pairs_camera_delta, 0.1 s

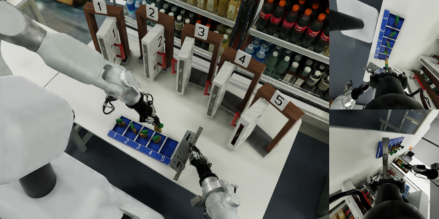R 111 145 1119, -25 -59 77, -73 -41 -55, 20. L -22 62 1124, 47 52 71, 19 -85 50, 9. Camera 1179, 0 -51 -86

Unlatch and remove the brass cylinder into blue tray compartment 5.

R: position x=+3 y=+0 z=-2 rotation rx=+0.2 ry=-2.3 rz=+3.7 grip=-20 | L: position x=+4 y=+4 z=+1 rotation rx=-0.1 ry=+0.0 rz=-0.1 grip=-9
